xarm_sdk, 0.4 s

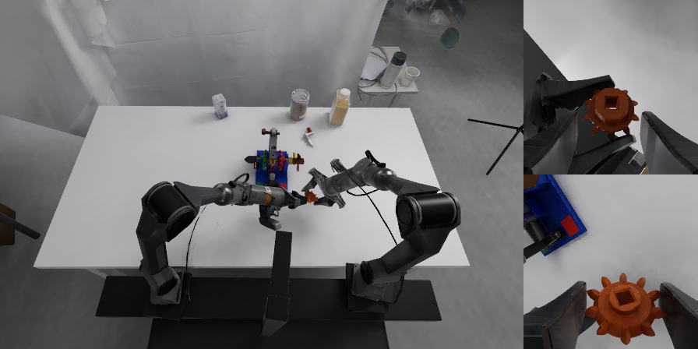R 267 -152 75, 10 55 -83, -55 -66 -51, 56. L 240 -99 98, 17 -83 -53, 54 53 -65, 44. Camera -173 38 927, 52 -2 -85, -1 -100 2
right.set_servo_cartesian([267.3, -151.6, 75.4, -148.5, 13.5, -31.4])
right.set_gripper_position(449)
left.set_servo_cartesian([240.1, -99.1, 98.0, -129.3, 32.8, 168.0])
left.set_gripper_position(355)

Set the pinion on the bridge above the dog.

right.set_gripper_position(125)
left.set_servo_cartesian([241.9, -120.7, 85.2, -127.7, 31.9, 168.4])
left.set_gripper_position(352)
